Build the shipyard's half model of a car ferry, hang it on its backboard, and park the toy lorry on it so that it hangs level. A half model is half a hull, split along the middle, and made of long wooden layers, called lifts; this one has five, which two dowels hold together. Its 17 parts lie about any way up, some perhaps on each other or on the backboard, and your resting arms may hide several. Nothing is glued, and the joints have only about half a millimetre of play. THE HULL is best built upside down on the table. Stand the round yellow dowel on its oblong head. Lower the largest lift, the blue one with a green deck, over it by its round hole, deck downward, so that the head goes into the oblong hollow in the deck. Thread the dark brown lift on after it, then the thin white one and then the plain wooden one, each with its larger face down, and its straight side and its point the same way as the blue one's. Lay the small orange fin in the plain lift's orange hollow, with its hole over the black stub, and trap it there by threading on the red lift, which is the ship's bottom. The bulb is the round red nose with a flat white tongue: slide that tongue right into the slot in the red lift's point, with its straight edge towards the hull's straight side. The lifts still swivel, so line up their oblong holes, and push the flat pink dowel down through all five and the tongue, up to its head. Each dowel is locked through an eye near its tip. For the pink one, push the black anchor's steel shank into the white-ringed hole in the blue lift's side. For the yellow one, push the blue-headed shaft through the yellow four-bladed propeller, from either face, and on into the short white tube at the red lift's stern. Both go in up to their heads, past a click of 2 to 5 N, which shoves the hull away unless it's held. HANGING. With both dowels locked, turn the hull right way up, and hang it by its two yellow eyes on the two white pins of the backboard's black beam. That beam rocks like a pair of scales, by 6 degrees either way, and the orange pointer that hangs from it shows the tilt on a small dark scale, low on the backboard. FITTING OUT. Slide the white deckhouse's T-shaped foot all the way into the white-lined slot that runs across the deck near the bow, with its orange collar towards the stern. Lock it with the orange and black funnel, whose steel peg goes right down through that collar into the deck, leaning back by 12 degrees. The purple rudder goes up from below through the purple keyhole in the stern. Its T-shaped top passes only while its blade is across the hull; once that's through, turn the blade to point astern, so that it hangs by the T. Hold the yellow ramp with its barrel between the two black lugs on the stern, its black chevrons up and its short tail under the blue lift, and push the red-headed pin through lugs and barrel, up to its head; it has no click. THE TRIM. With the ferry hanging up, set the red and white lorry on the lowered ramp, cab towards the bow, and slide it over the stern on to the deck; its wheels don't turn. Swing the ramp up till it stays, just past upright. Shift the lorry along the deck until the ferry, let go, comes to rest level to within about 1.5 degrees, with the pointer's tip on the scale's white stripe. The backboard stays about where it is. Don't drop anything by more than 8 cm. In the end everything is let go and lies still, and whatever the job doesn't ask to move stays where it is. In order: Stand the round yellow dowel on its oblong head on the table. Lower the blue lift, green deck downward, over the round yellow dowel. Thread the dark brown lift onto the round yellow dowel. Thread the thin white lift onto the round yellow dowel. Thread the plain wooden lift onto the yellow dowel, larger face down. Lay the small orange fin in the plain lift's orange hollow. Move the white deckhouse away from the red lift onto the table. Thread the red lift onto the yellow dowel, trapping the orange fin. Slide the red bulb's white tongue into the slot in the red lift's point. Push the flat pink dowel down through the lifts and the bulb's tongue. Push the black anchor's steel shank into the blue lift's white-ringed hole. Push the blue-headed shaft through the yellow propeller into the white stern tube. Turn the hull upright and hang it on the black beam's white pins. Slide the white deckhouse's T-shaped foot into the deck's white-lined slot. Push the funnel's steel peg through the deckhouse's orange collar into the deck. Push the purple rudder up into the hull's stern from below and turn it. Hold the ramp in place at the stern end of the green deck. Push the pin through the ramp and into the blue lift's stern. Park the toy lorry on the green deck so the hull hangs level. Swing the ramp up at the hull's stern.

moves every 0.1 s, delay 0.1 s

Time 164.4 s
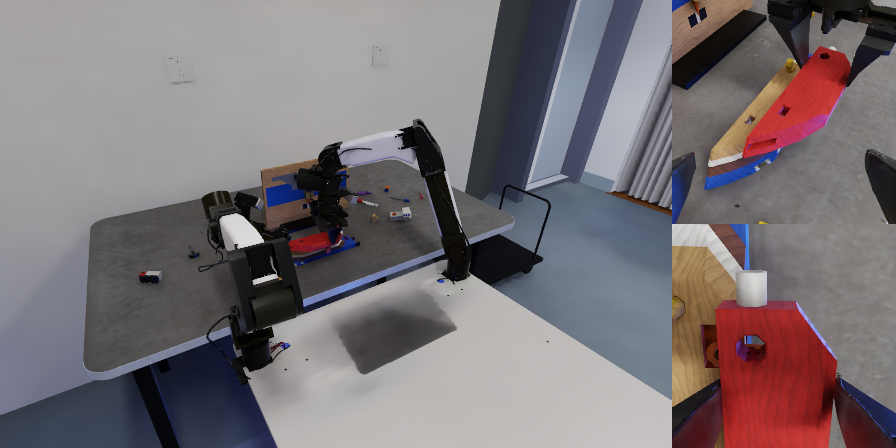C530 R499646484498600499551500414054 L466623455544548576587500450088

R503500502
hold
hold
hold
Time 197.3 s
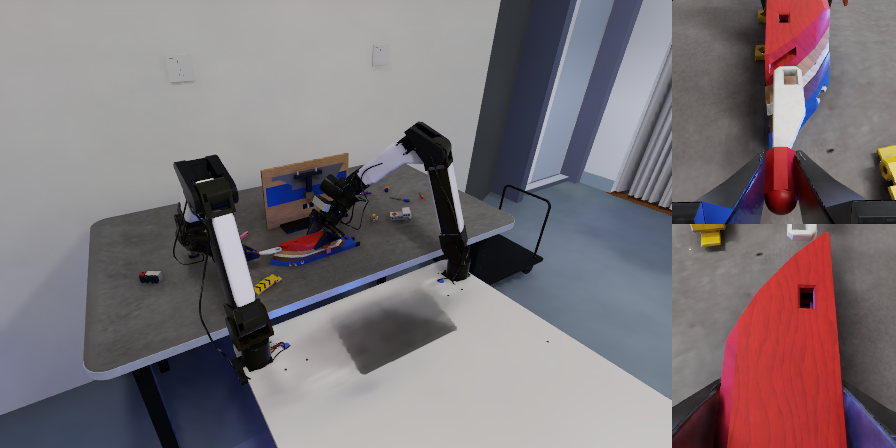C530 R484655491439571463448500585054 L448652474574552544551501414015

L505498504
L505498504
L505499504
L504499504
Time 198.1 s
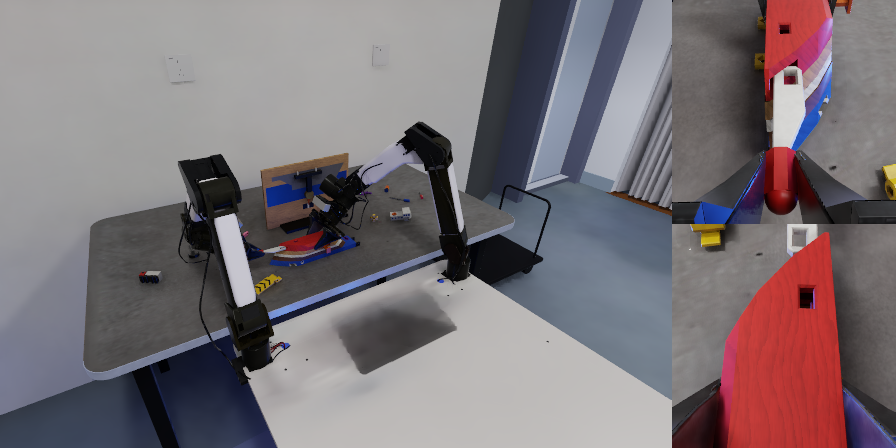C530 R484655491439571463448500585054 L451652476574552544551501414015

L504499504
L503498504
L503498503
L502499503
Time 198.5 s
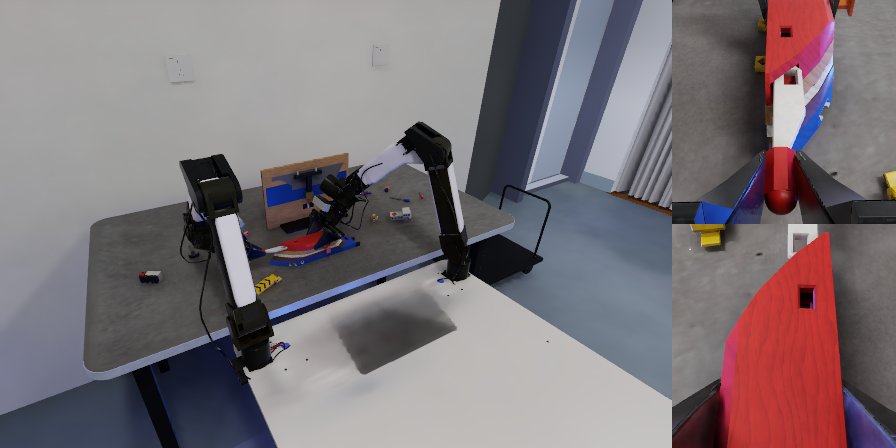C530 R484655491439571463448500585054 L452652477573552544551501414015

L502499503
L502498502
L502498502
L502499502
L502498502
L502498502
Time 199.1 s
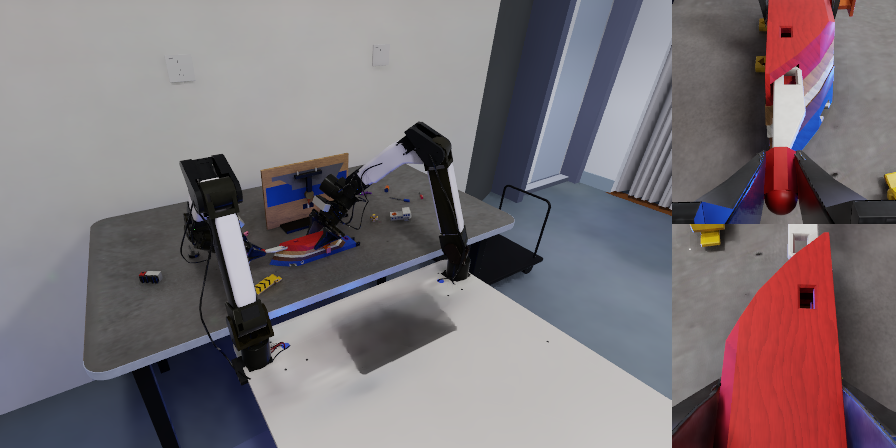C530 R484655491439571463448500586054 L452652477573551544551501414015

L502498501
L502498501
L501498501
L501498501
L501498500
L501498501
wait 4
L504499503501500499506
L508499505
L510498506
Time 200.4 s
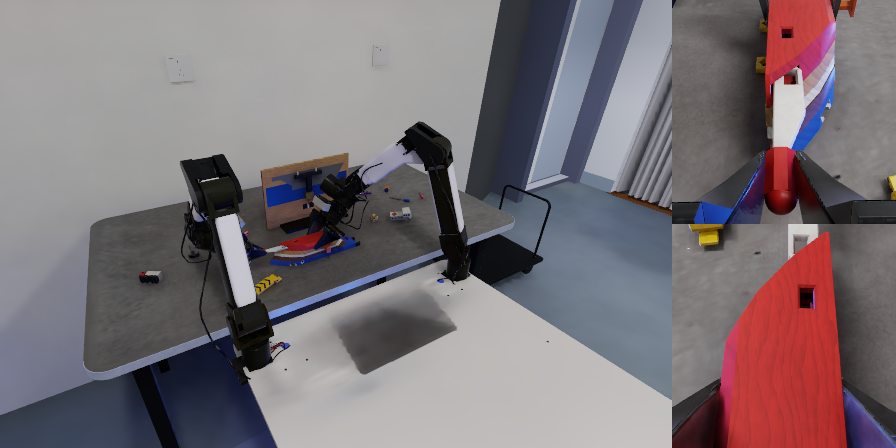C530 R484655492439571464449500586054 L452652478573551545552501415015

R499500498 L512498506
R498500496 L514498506
R498500495 L516498506500502497500
R498500495 L513497505500501497500
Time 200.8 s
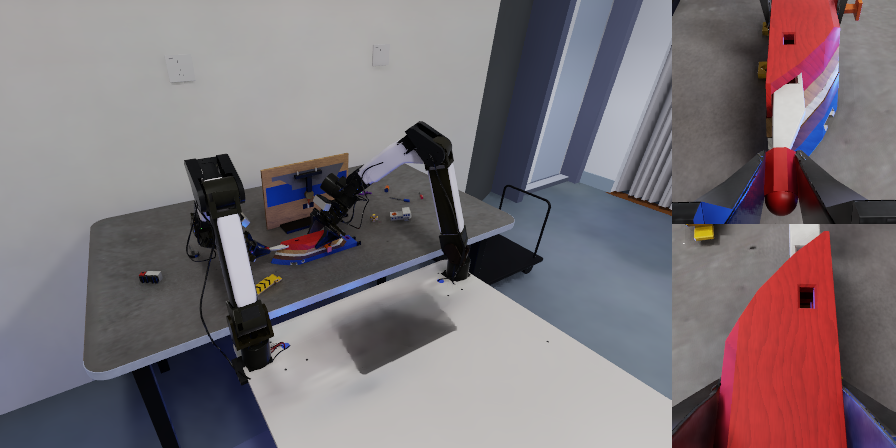C530 R485655492439571465449499586054 L456652480573551545552502414015

R498500495 L511497504
R498500495 L509497502
R498500495 L508497502
R498499495 L508497502
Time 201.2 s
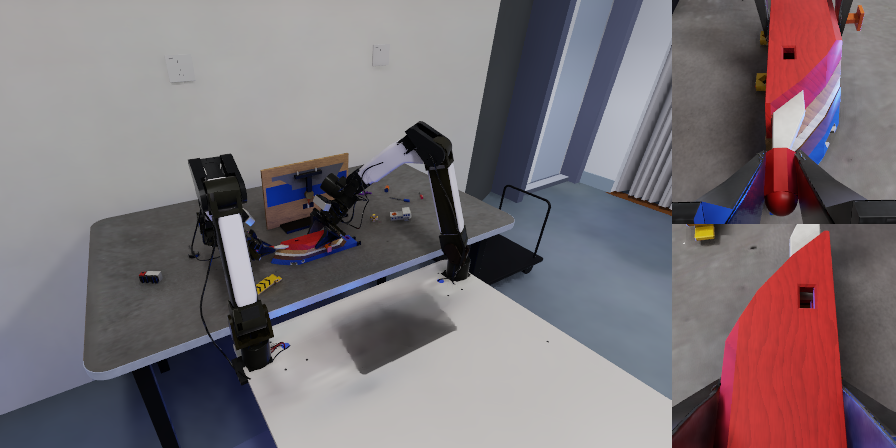C530 R485655492439571465449499586054 L459652482574551545551502414015

R498500496 L508497502
R498500496 L507497502
R498500495 L505497500
R498500496 L503497499
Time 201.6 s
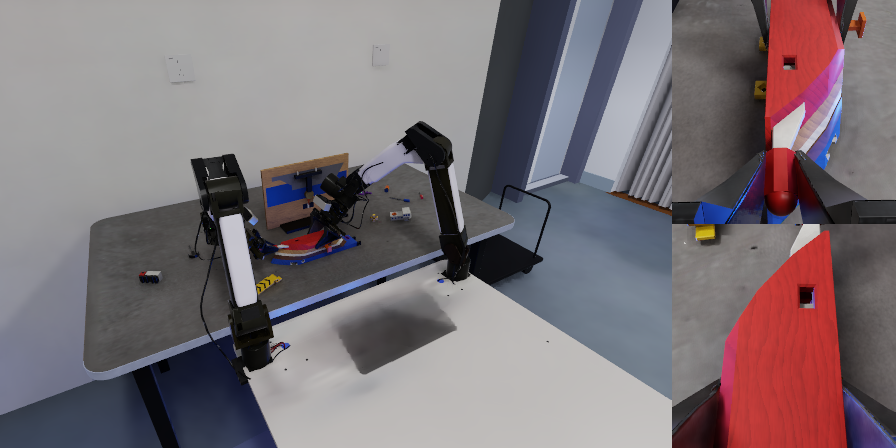C530 R485655492440571465449499586054 L461652483574551545551501414015

R498500496 L501497499
R498500496 L502497499
R498500496 L502497499
R498500496 L501498499
R498500496 L502498499
R498500496 L502498499
R498500496 L501498499
R498500496 L501498499
R498500496 L501498499
R498500496 L501498500
R498500497
R498500497
R498500497
R498500497
R498500497
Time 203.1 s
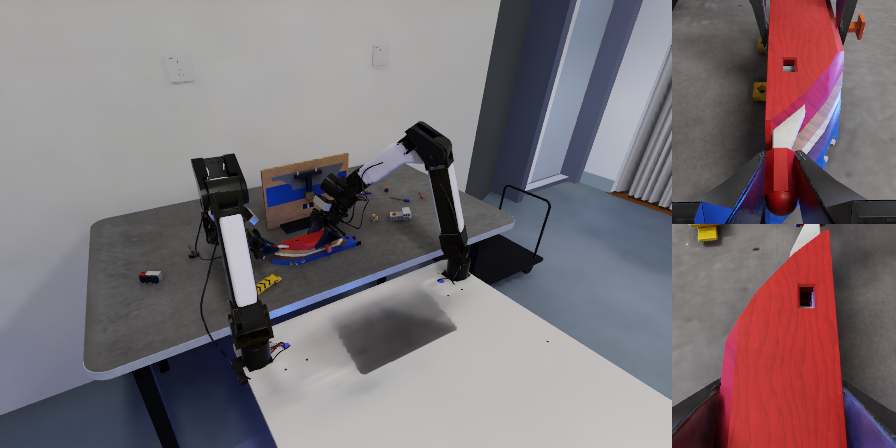C530 R484655492440571464448499586054 L461652483574551545551501414015

R498500497
R498500497 L501499500500500499514
R498500497 L501499500500500499513
R498500497 L495508500498499504508
R498500497 L486519500495497511500
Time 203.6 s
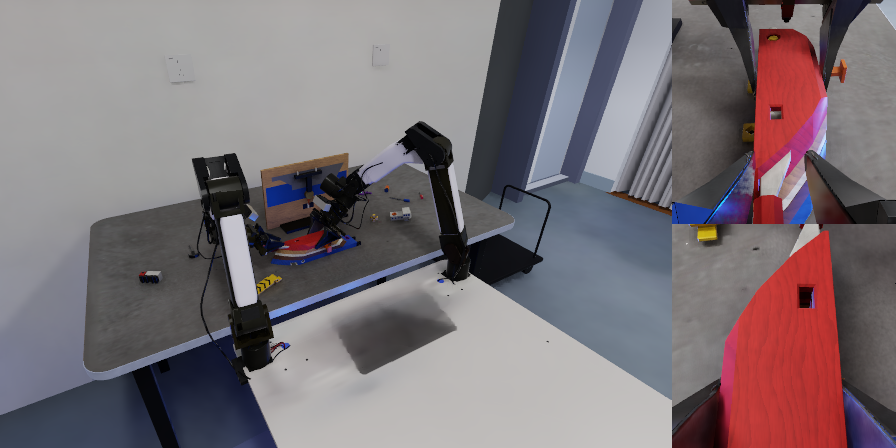C530 R484655492440571464448499586054 L465647483580540544548499413027

R498500497 L487518500496497511500
R498500497 L489515500496497509500
R498500497 L492512500497498507500
R498500497 L494509500498499506500
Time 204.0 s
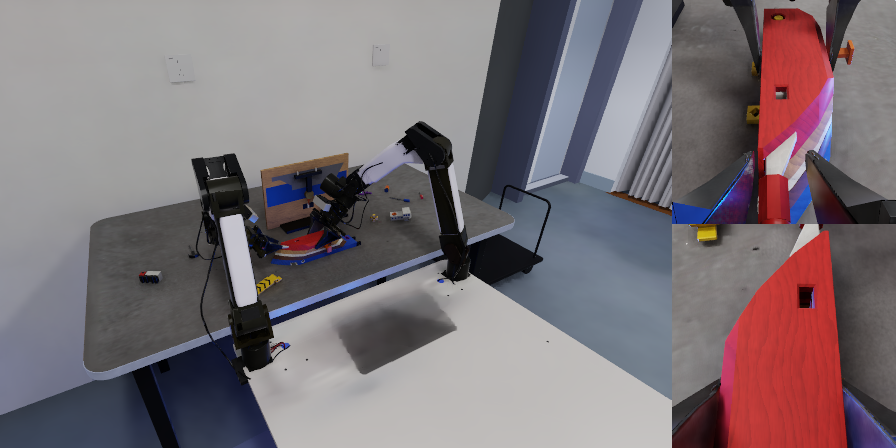C530 R484655492440571464449499586054 L462650483577546544550500413027

R498500497 L496506499498499504500
R498500497 L498503500
R498500497
R498500497
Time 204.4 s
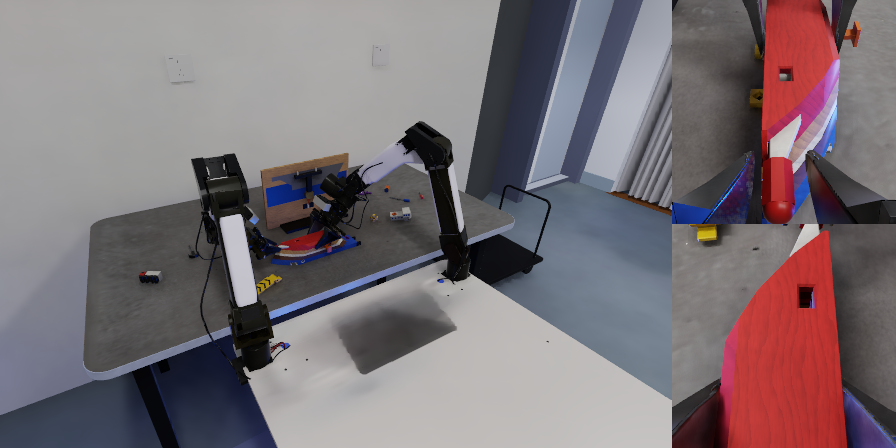C530 R484655492440571464449499586054 L461652483575550544551500414027

R498500497
R498499497
R498500497
R498500497
R498500497
R498499497
R498500497
R498500497 L492495495
R498500497 L485490490
R498500497 L489492492
R498500497 L491494493502499497473
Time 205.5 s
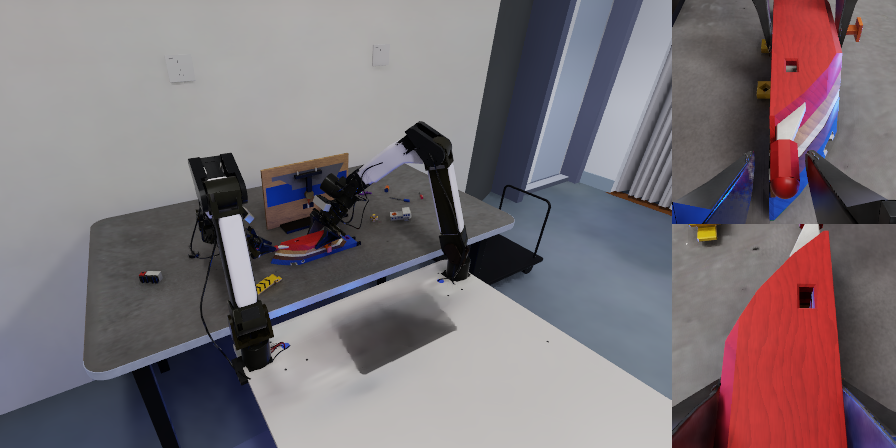C530 R484655492440571464449499586054 L457649481573550545552501415027

R498499497 L490494494504498496473
R498500497 L488493494504497495486
R498500497 L494495496503498496500
R498499497 L497498497505496493500
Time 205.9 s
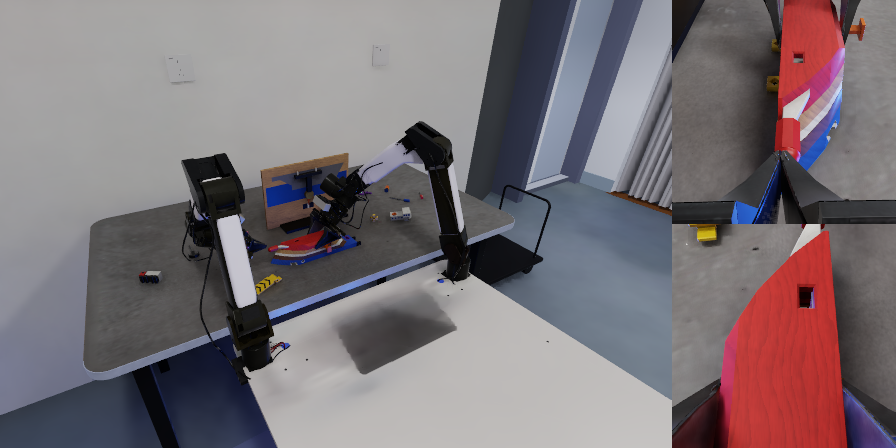C530 R484655492440571464449499586054 L452648479573546550556502417000

R498500497 L497501497508494491500
R498500497 L496500499507494492500
R498500497 L500499502506496494500
R498500497 L503500502505497495500
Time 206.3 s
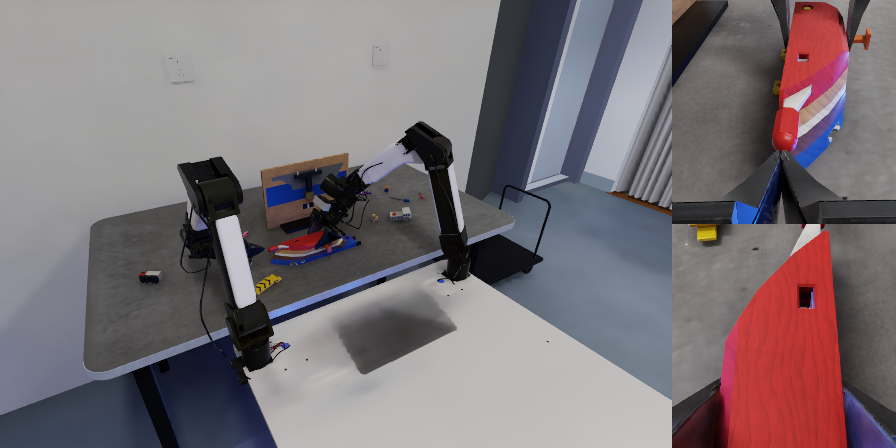C530 R484655492440571464449499586054 L452650478573537558561502421000

R498500497 L504503502505497495500
R498500497 L503502502505497496500
R498500497 L502499502504499497500
R498500497 L502497502
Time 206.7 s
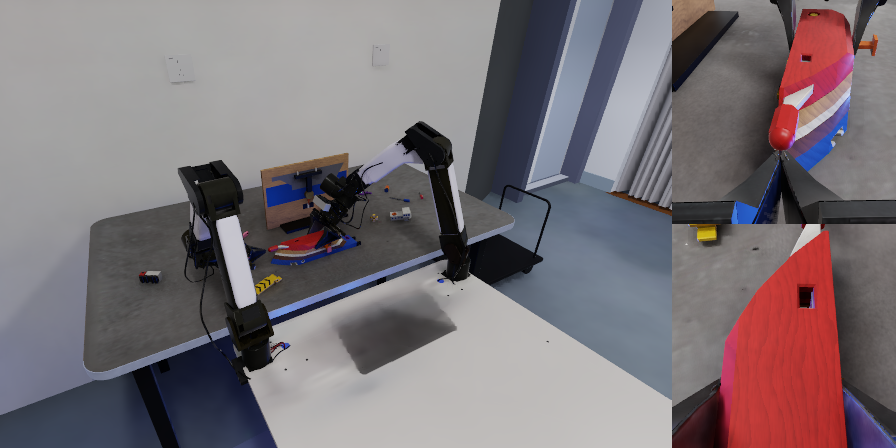C530 R484655492440571464449499586054 L452651478572531562565503424000

R498499497 L502497501
R498500497 L502497500
R498500497 L502498500
R498500497 L502498500
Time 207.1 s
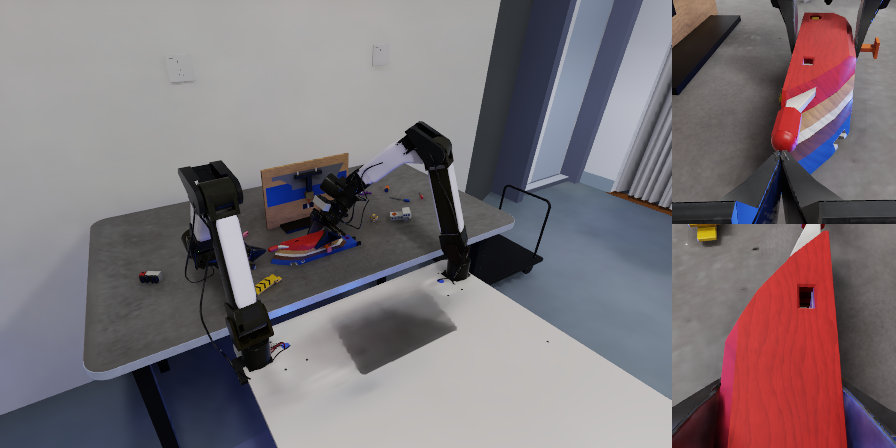C530 R484655492440571464449499586054 L452651478572530562564503424000

R498500497
R498500497
R498499497
R498500497
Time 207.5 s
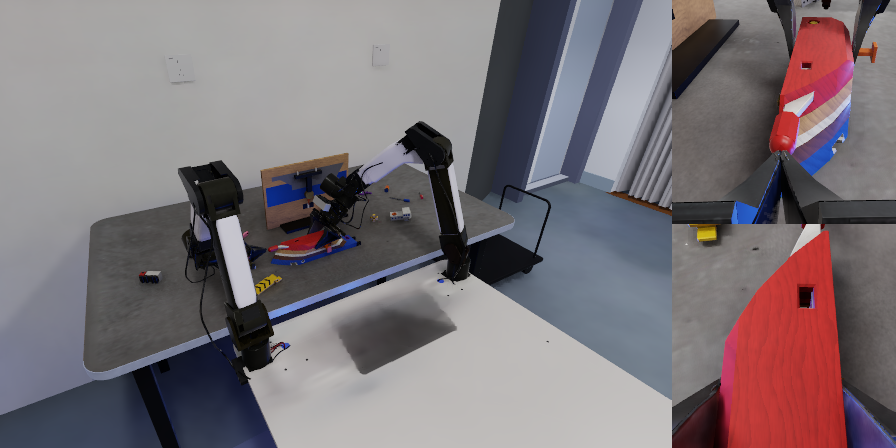C530 R484655492440571464449499586054 L453651478573530562564503423000

R498500497
R498500497
R498500497
R498500497 L501500502
R498499497 L503501504499499500500
R498499497 L504501504
R498500497 L503501504
R498500497 L503502504
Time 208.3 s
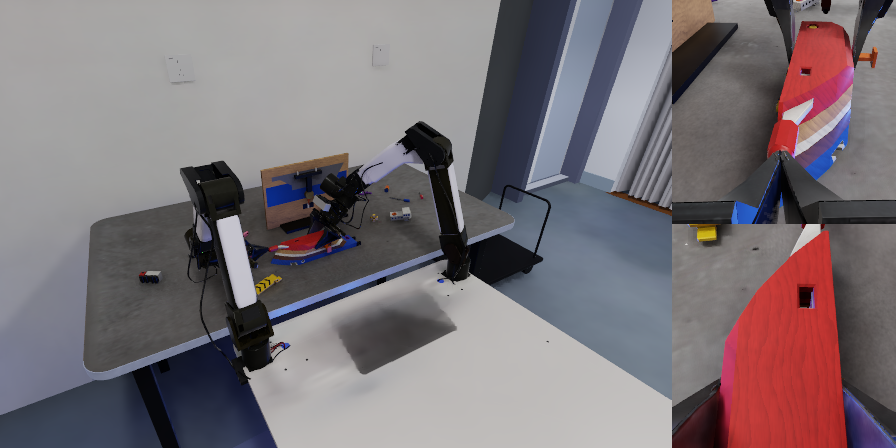C530 R484655492440571464449499586054 L455650479573529562564502423000

R498500497 L503502504
R498500497 L501502503
R498500497 L500502502
R499500497 L500502501
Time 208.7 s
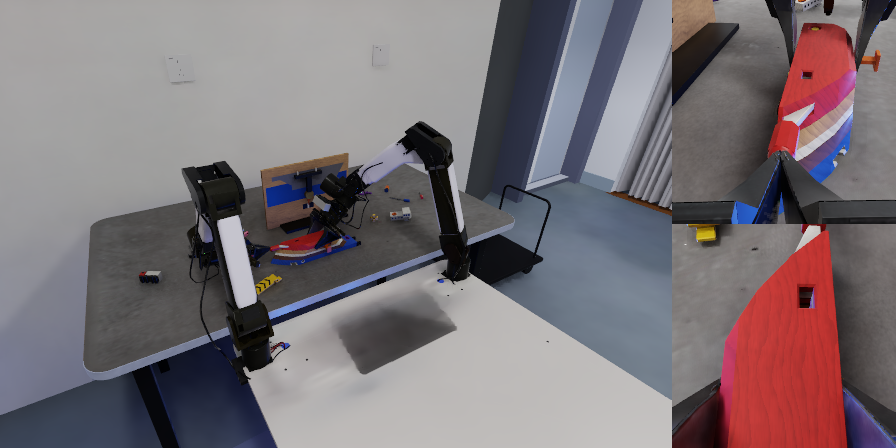C530 R484655492440571464449500586054 L455651480573529562565501424000

R499499497 L501502501
R498500497 L500502501
R499500497 L500502501
R499499497 L500502501
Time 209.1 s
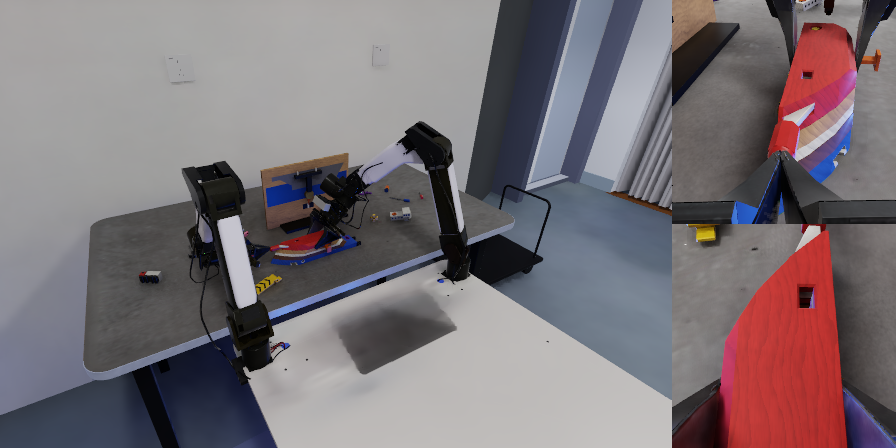C530 R484655492440571465449500586054 L455651480572529562565502424000

R498500497 L500502501
R498500497 L500502501
R499499497
R498499497
R498500497
R498499496
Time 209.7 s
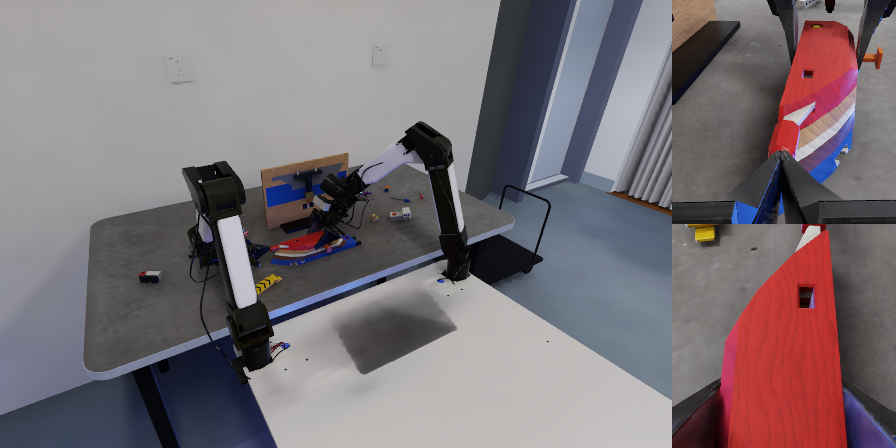C530 R484655492440571465449500586054 L455651480572530562565502424000

R498499496
R498500497 L490501495500500500535
R499500497 L479501490499500501535
R499499497 L471506497495496502525
R498499496 L469508507492492503507
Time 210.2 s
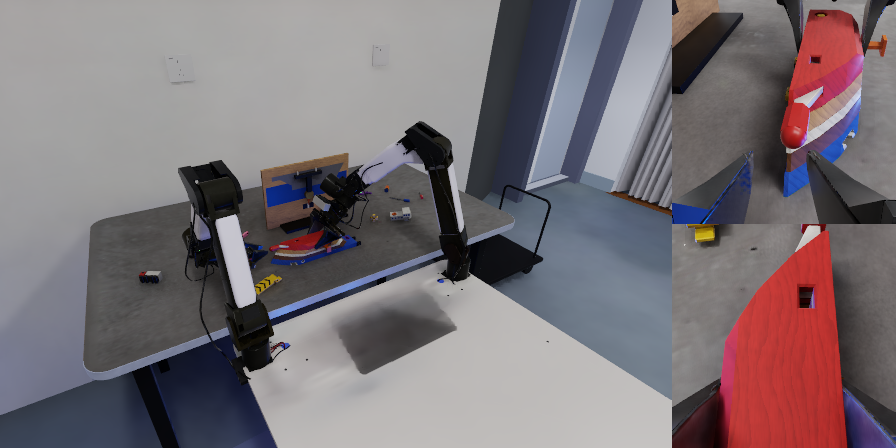C530 R484655492440571465449500586054 L449653479570534562566501425034

R498500496 L471509513493492504500
R499500497 L470507516492489503500
R499499497 L468506519492486503500
R499499496 L471503519494487503500
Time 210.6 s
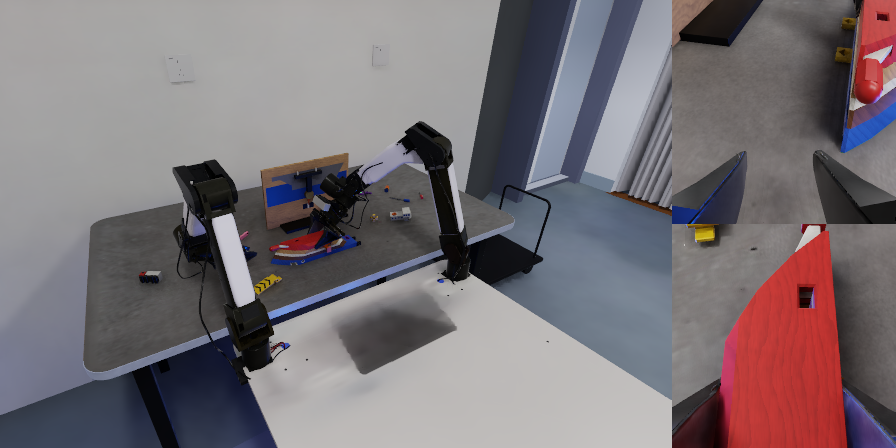C530 R484655492440571465449500586054 L439657486560546566574500433035

R499500496 L470501520495486502500
R499500497 L470500519496486501500
R498499497 L472499517497487500500
R499499496 L482498510498491499500
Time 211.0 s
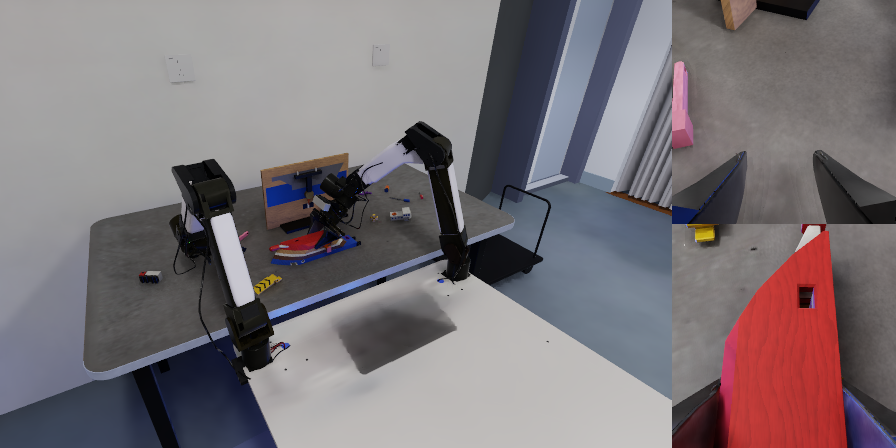C530 R484655492440571465449500586054 L429658494546553571584500446035

R499500496 L484497507499492499500
R499500497 L485497508500493499500
R499499497 L484496508500493499500
R499499496 L486496506500494499500
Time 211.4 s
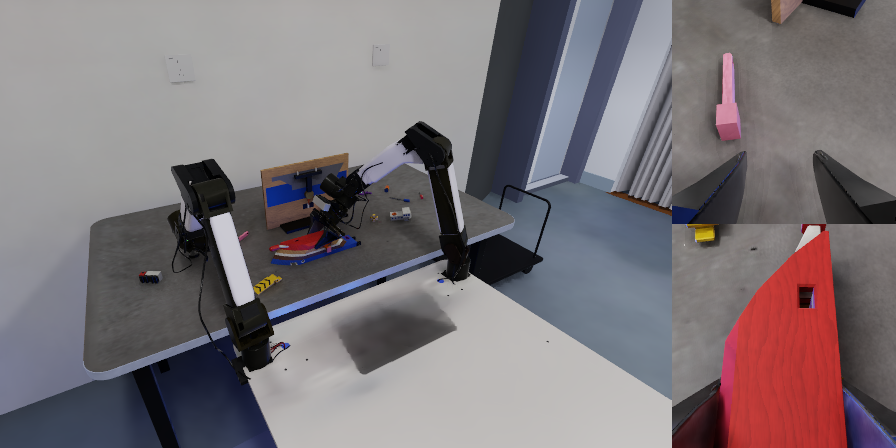C530 R484655492440571465449500586054 L424658497539555574588500453035

R499500497 L489496505501495499500
R499500497 L490497504501495499500
R499499496 L490497504501496499500
R499499496 L490497503501496499500
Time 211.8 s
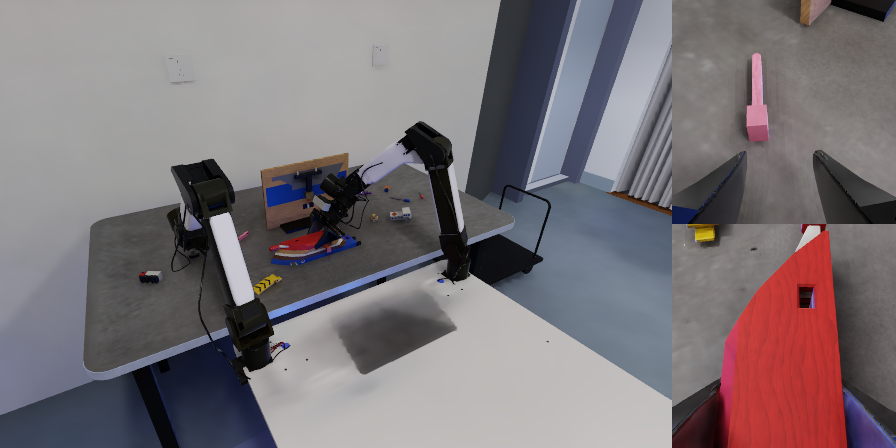C530 R484655492440571465449500586054 L421658499535555576591500458035

R499500496 L490497503501496499500
R499500497 L492497502501497499500
R498499497 L495497500
R498499496 L496497499
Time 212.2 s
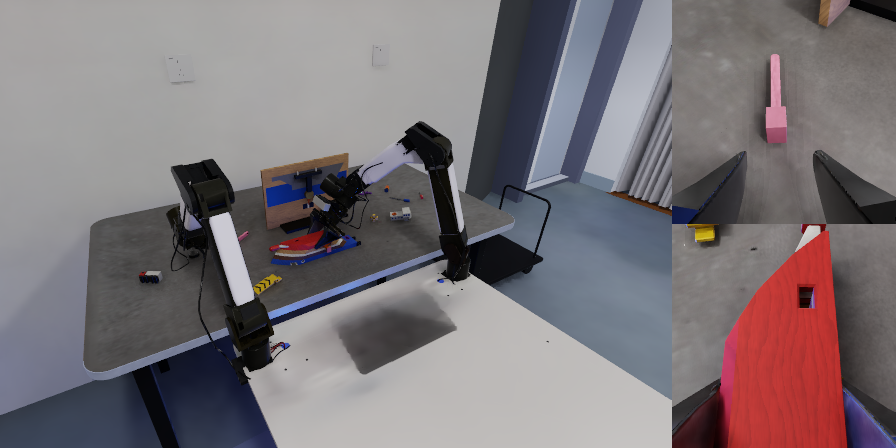C530 R484655492440571465449500586054 L419657500532556577592501461035

R499500496 L497497499
R499500497 L497497499
R499499497 L497497499
R499500496 L498497499
R499499496 L499498499
R498499497
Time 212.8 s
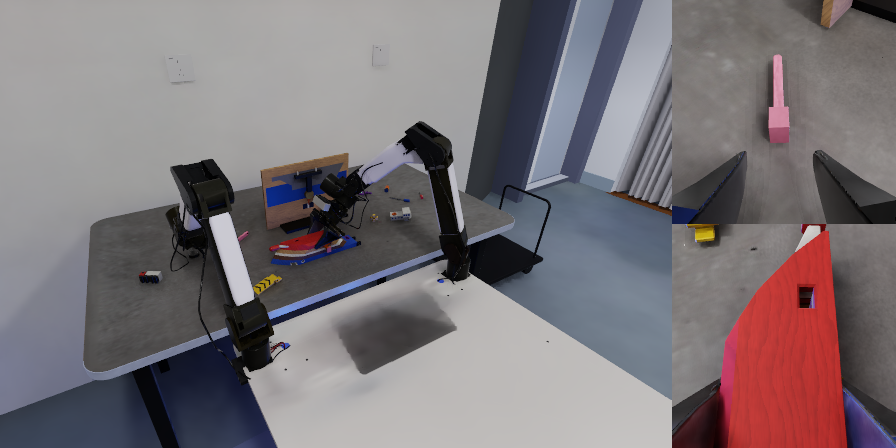C530 R484655492440571465449500586054 L419657500532555577592500461035

R499500497
R499500497
R499499497
R499499497
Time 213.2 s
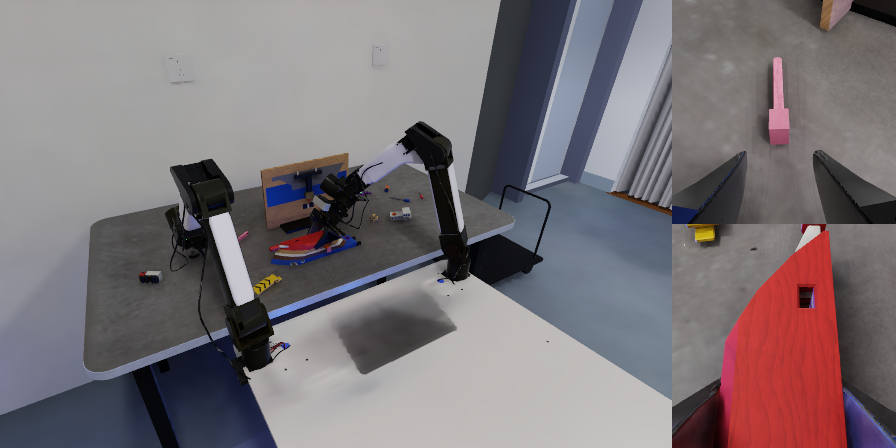C530 R484655492440571465449500586054 L419657500533555577592500461035

R499499497
R499500497 L503505508
R499500497 L505508514500499499500
R499499497 L504508512
R499499497 L502507510
R499500497 L501507510
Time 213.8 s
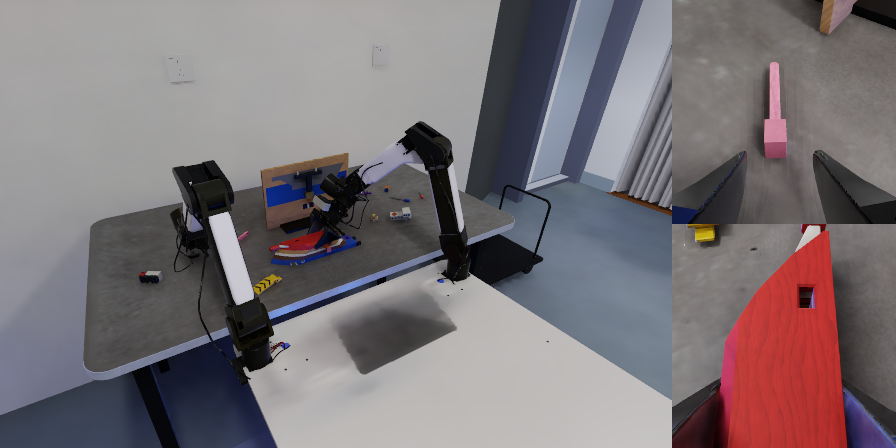C530 R484655492440571465449500586054 L421659504533554578592499461035

R499500497 L501506509
R499499497 L502505508
R499499497 L500505508
R499500497 L500505506
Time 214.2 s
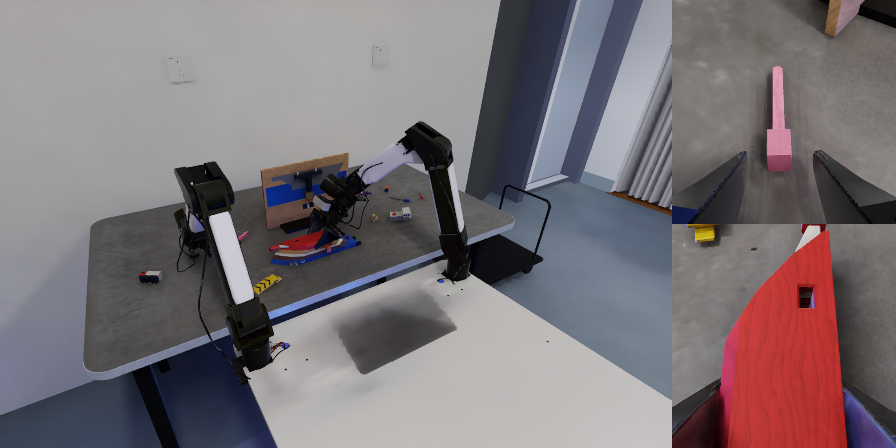C530 R484655492440571465449500586054 L421661507533554578592499462035

R499500497 L500505506
R499499497 L501505507
R499499497 L501505506
R499500497 L500504504
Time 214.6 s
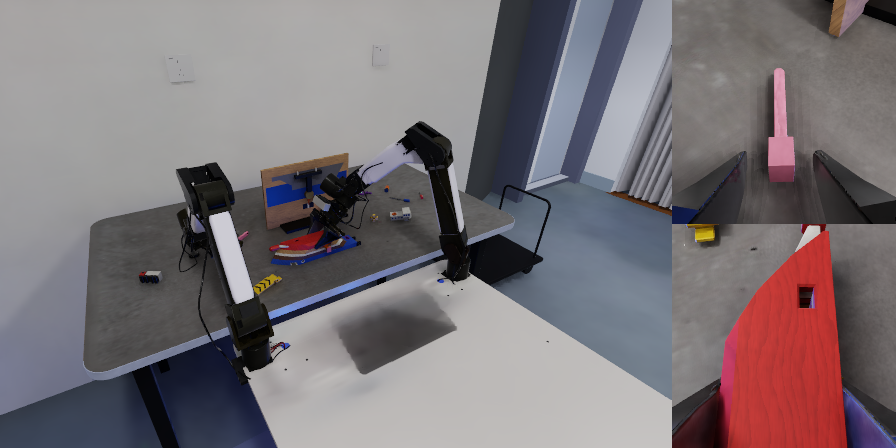C530 R484655492440571465449500586054 L422662509533554577592499461035

R499499497 L498503502
R499499497 L498502501499498501465
R499500497 L499502501499499501465
R499500497 L499502501499499501479
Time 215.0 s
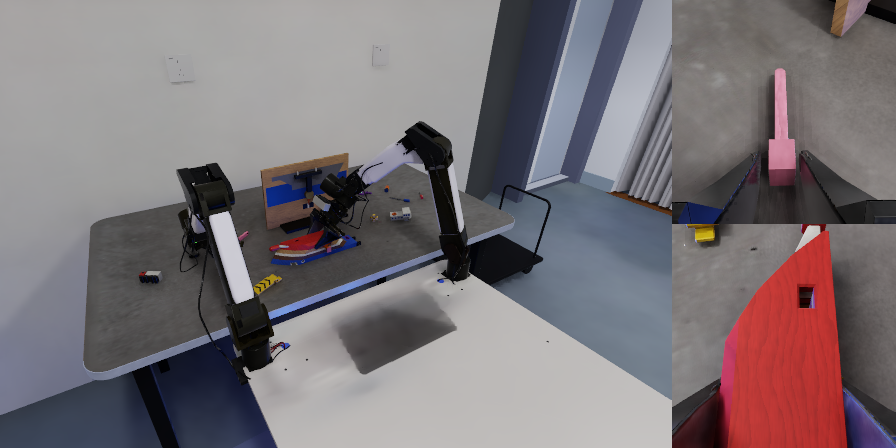C530 R484655492440571465449500586054 L422663509533554578593499462012

R499499497 L499501501499499501488
R499499497 L499502500499499501489
R499500497 L499501500500499501489
R499500497
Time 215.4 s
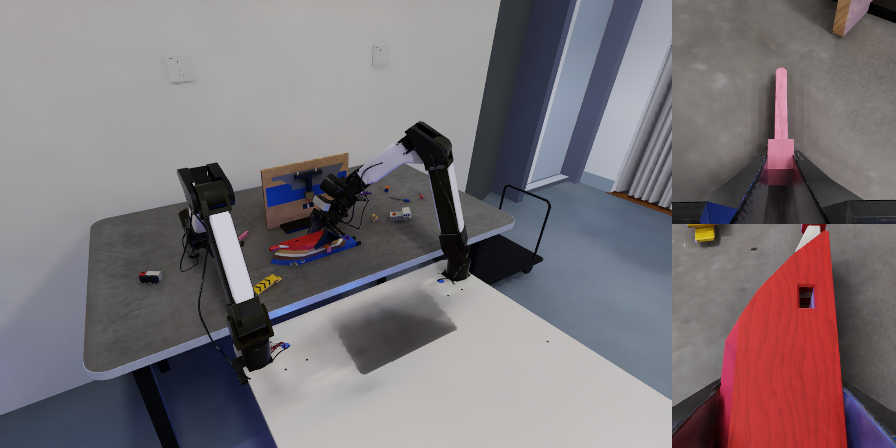C530 R484655492440571465449500586054 L422663509532554578593499462012

R499499497
R499499497
R499500496
R499500497
R499500497
R499499497
R499499497
R499499497
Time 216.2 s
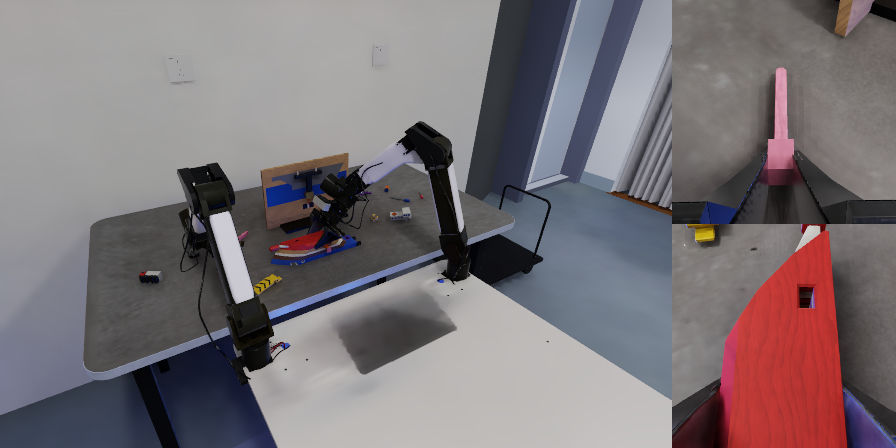C530 R484655492440571465449500586054 L422663509531554578593500463012

R499500497
R499500497
R499499497
R499499497
R499500497 L500490497499500498490
R499500497 L500479494498499497490
R499500497 L507478497495496491490
R499499497 L511482502493494486490
R499499497 L515489504490492483490
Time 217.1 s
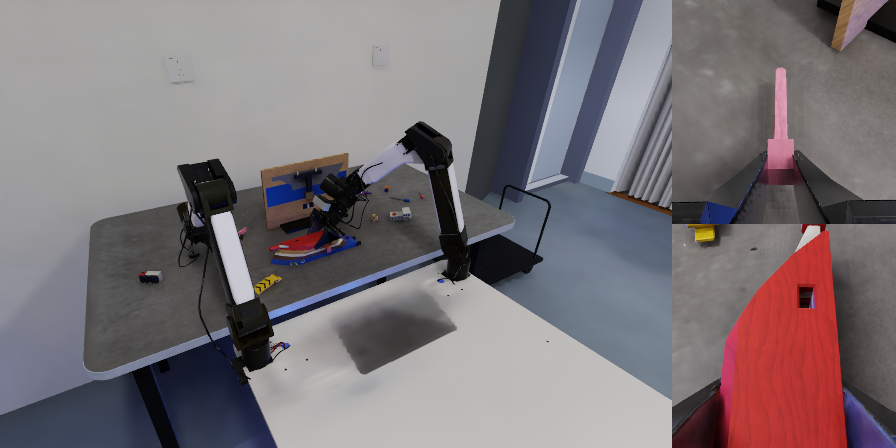C530 R484655492440571465449500586054 L423657508531557576594489469012

R499500497 L516490505490492483490
R499499497 L515489505490491483490
R499499497 L515490504490491483490
R499500497 L516489504490490483490
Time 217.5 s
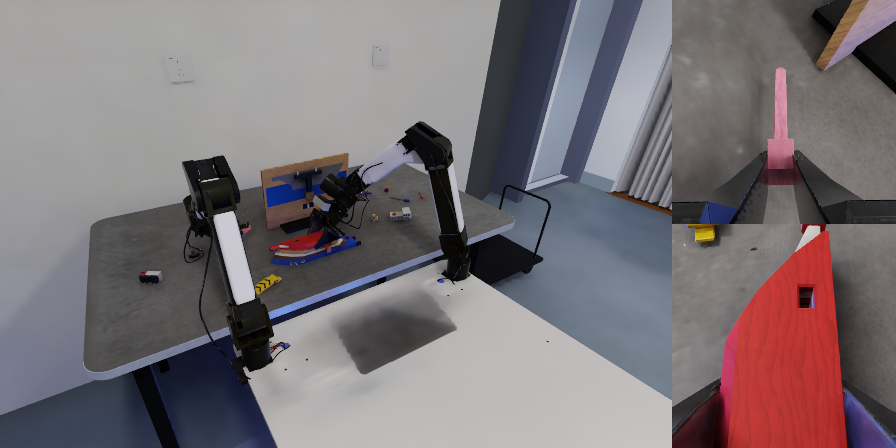C530 R484655492440571465449500586054 L428655509535561571593466484012

R499500497 L516489504490490484490
R499499497 L516488504490490485490
R499499497 L516488503490490485490
R499500497 L516488502489490485490
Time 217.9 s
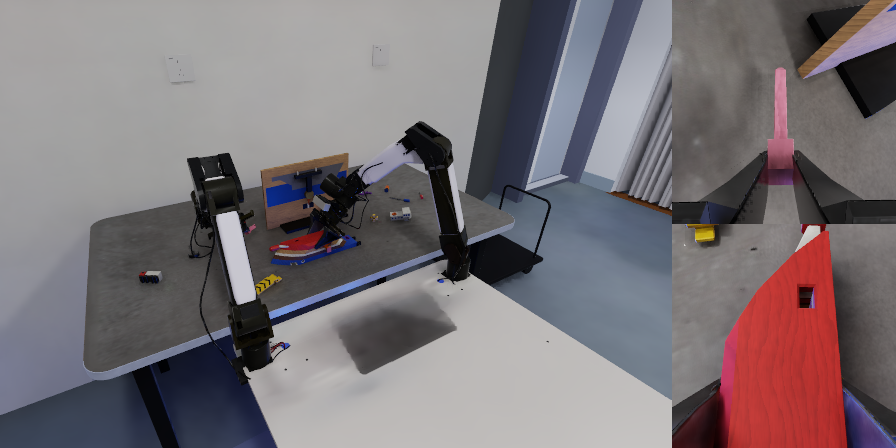C530 R484655492440571465449500586054 L434653510537565567585448503012

R499499497 L516488502489490485490
R499499497 L516488501489489485490
R499500497 L516488501489489485490
R499499497 L516487501489489486490
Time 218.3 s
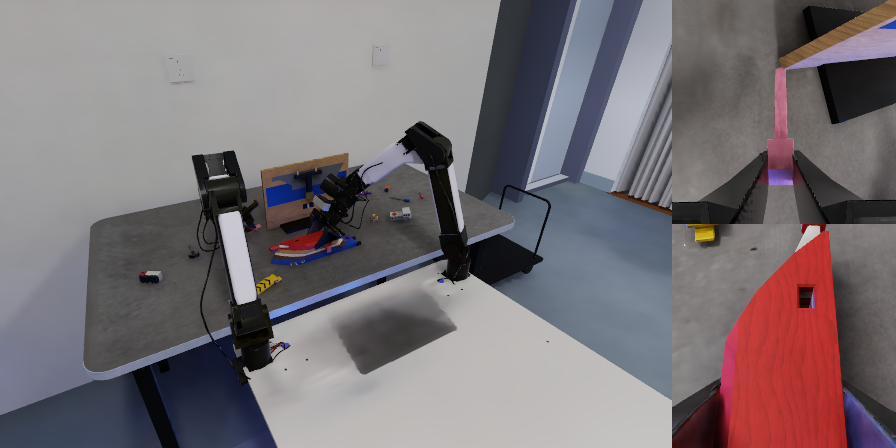C530 R484655492440571465449500586054 L439650509540568561573436524012

R499499497 L516487500489488487490
R499499497 L516487499488488487490
R499499497 L516487499488488487490
R499500497 L516487498488488488490
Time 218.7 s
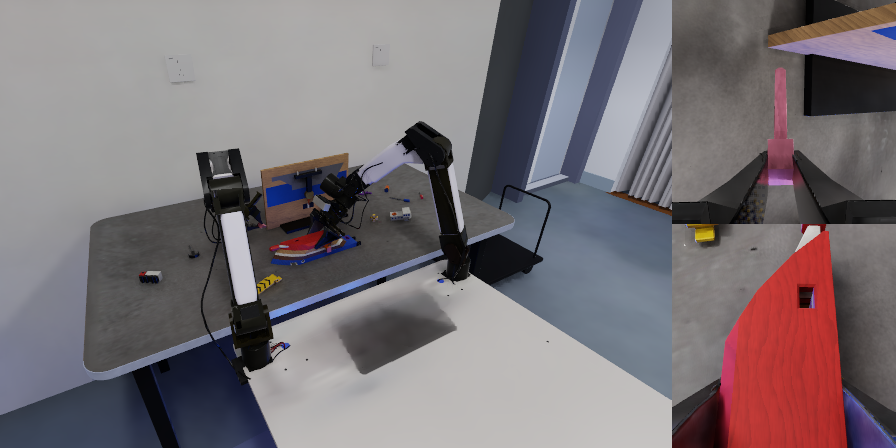C530 R484655492440571465449500586054 L445647509542572556557431546012

R499500497 L517487498488488488490
R499499497 L516487498488488488490
R499499497 L516487497488487488490
R499499497 L516487495488487489490
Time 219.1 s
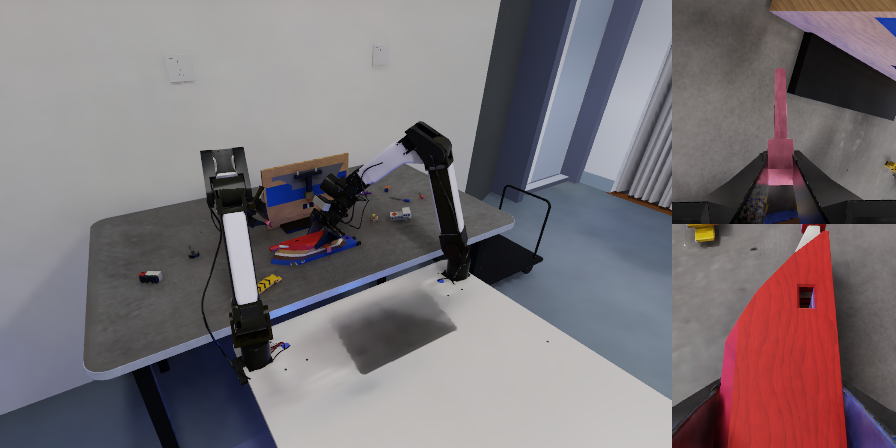C530 R484655492440571465449500586054 L451643507544575550538434565012

R499500497 L516486495488487490490
R499500497 L516486495487487490490
R499499497 L516487494487486490490
R499499497 L515487493487486490490
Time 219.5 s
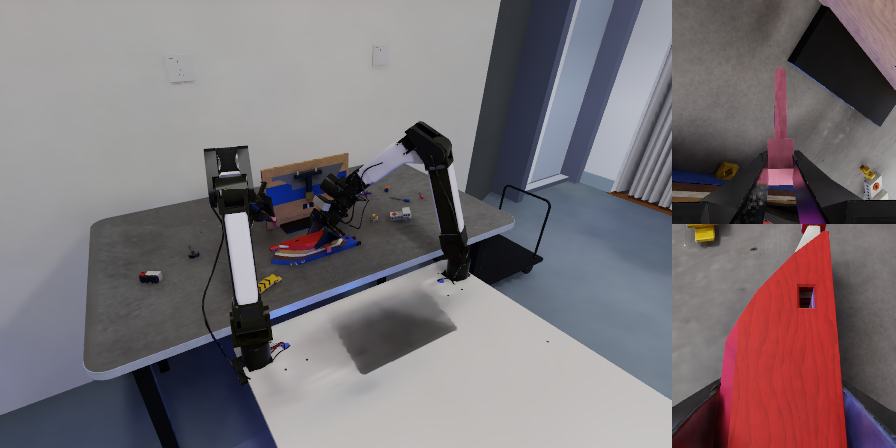C530 R484655492440571465449500586054 L457640504544578545518444581012

R499499497 L515487493487486491490
R499500497 L515486492487486492490
R499500497 L516487491486485492490
R499499497 L515486490486485492490
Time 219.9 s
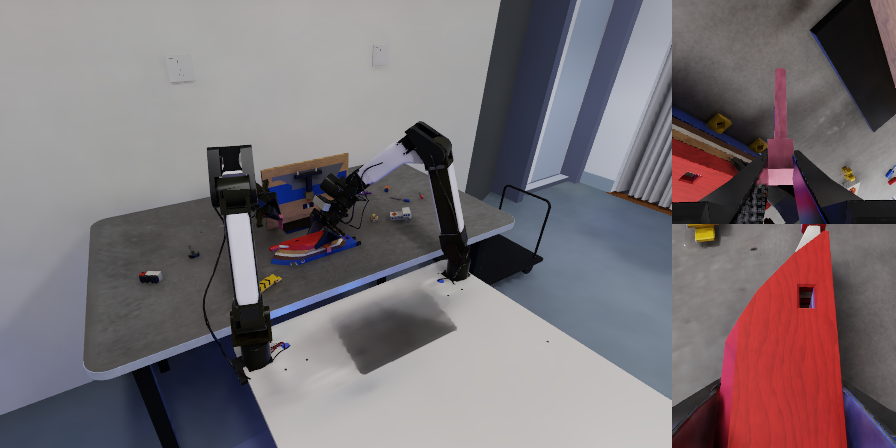C530 R484655492440571465449500586054 L462636501545581539497458591012

R499499497 L514487490486485492490
R499500497 L514487489486485493490
R499500497 L515487488486485493490
R499499497 L514486487486484494490
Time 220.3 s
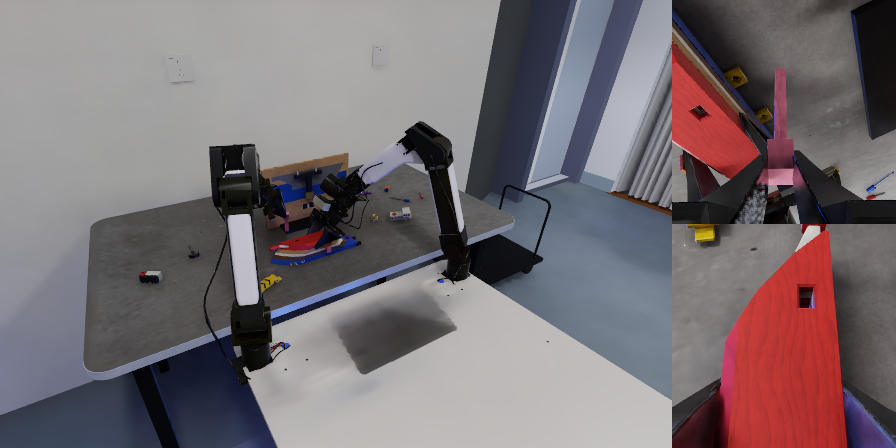C530 R484655492440571465449500586054 L468632497545583532477476594012

R499499497 L514486487486484494490
R499500497 L512488487487485495490
R499500497 L510490489489488496490
R499499497 L508492491491490497490
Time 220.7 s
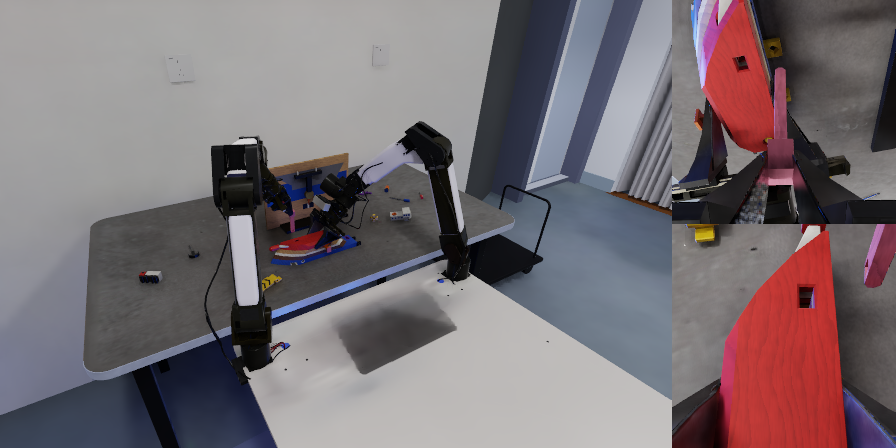C530 R484655492440571465449500586054 L472628492545586526459493591012

R499499497 L506493494494493498490
R499500497 L504498496496496498490
R499500497 L503502497498497499490
R499499497 L503505497498497499490
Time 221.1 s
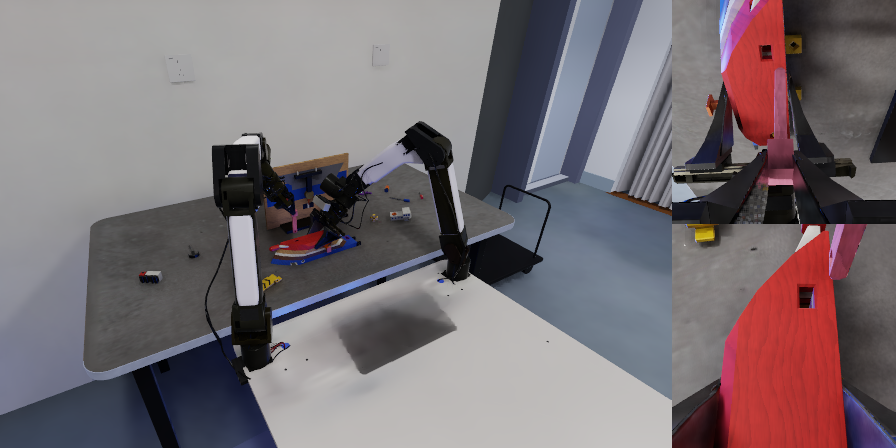C530 R484655492440571465449500586054 L474628491544586524453500588012

R499499497 L503505498
R499500497 L502503499499498499490
R499500497 L502500500
R499499497 L502498500
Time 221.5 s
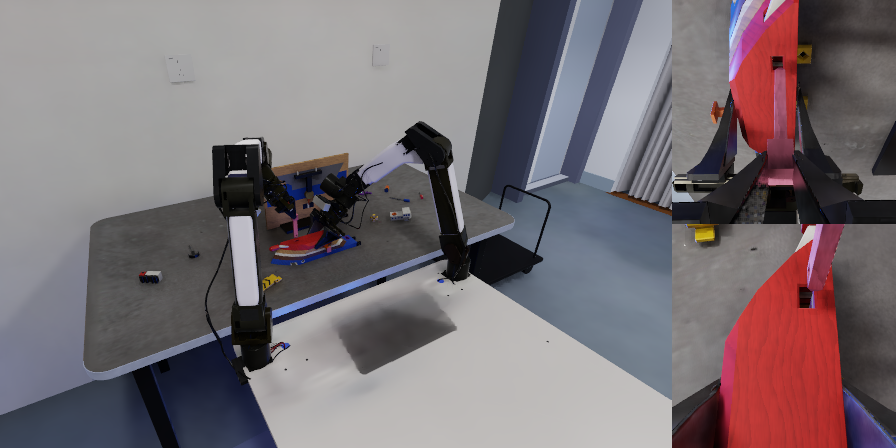C530 R484655492440571465449500586054 L474630490544587523450502587012

R499499497 L502498500
R499500497 L501498500
R499500497 L501498500
R499499497 L501498500
R499500497
R499500497
R499499497
R499499497
R499499497
R499500497
R499500497
R499499497 L501502498501500500490
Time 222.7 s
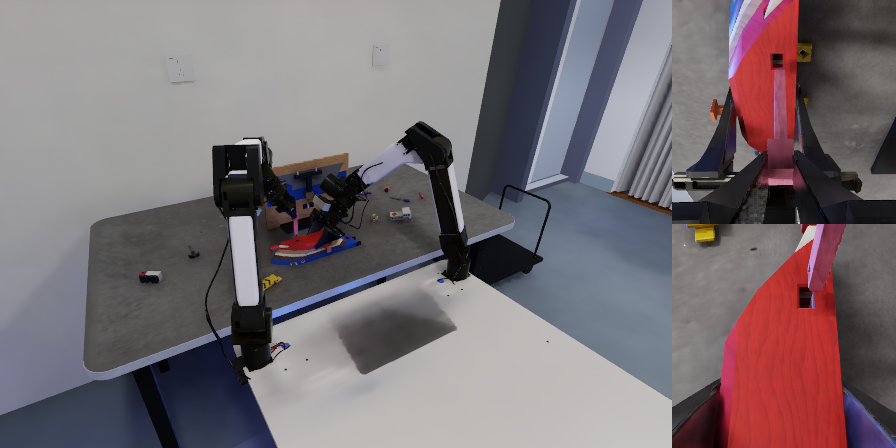C530 R484655492440571465449500586054 L474630490544587524450502587012

R499499497 L501503497502500501490
R499500497 L501504498
R499500497 L500505500
R499499497 L499504501
